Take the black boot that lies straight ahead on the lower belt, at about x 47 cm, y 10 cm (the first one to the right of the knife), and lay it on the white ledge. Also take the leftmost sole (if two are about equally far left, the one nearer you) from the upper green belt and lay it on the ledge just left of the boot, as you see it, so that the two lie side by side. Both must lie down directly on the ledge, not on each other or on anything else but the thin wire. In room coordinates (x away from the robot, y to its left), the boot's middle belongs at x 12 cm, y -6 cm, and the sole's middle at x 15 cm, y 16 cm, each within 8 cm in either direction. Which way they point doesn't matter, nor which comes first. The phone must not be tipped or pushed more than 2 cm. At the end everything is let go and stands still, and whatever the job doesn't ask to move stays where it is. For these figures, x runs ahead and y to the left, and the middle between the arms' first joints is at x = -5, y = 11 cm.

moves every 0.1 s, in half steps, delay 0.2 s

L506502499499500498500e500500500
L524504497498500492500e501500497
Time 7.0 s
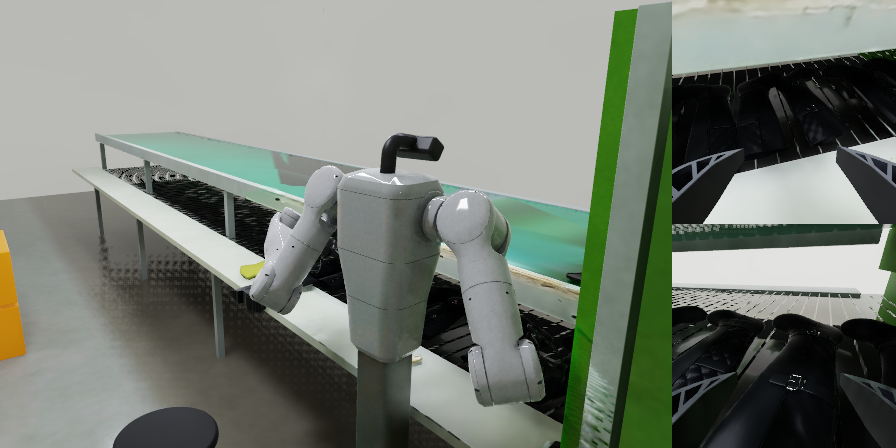C514 R636674559562527573576502435089e571617448 L515640658577556529536500407090e462625563

L550510494494500485500e502500496
L572520488488500479500e503500494
L590526479482500473500e503500494
L600532469474498471500e504500491
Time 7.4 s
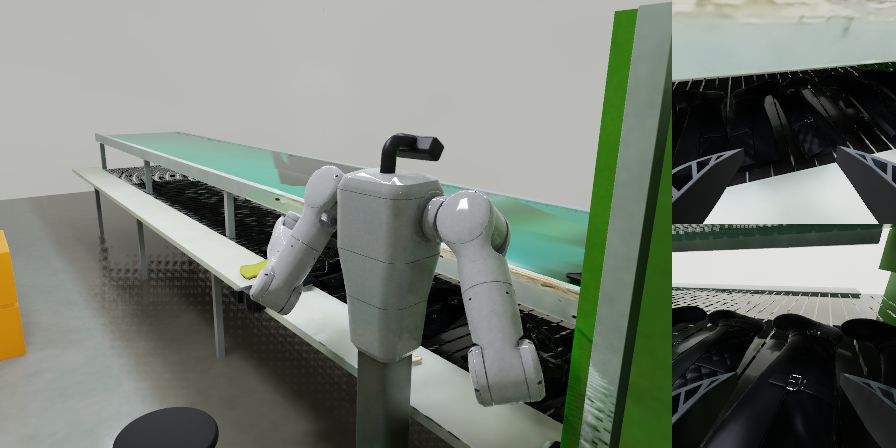C514 R636674559562527573576502435089e571617448 L523641658582550528535494407090e462625563

L607540458467496471500e506502490
L614548445462496471500e506500487
L614558430455494475500e505500485
L611566416448494479500e507500484
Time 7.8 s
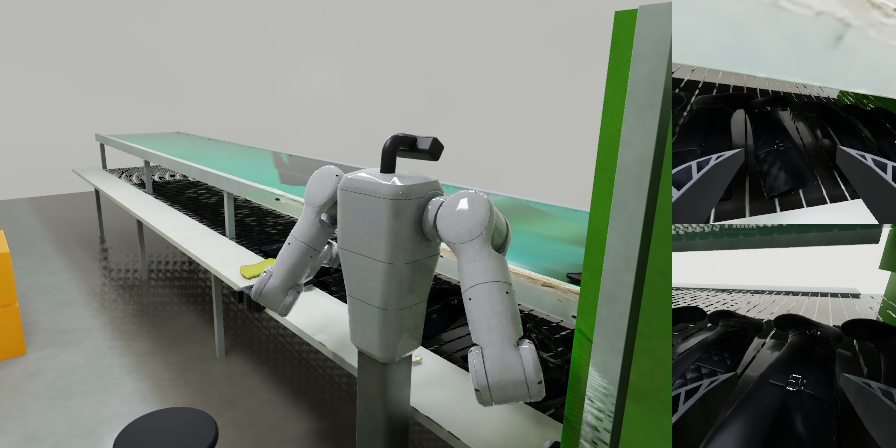C514 R636674559562527573576502435089e571617448 L544647652591536522534469411090e463625561

L607572398444496484500e507500484
L599576384444498491500e506498483
L590576368442500497500e506498483
L578572361445502502500e504498484
